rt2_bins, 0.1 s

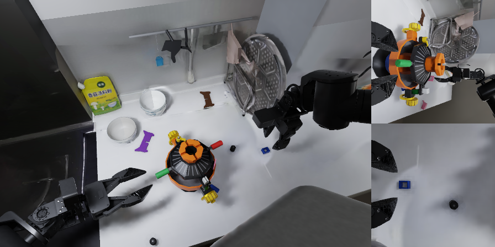R 428 -328 84, 0 2 -100, 100 7 0, 47. L 372 140 167, 25 -93 -25, -97 -26 0, 43. Camera 143 81 766, 54 -15 -83, -26 -97 0

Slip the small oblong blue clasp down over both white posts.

0 128 127 126 127 129 127 124 128 128 128 128 128 128 138
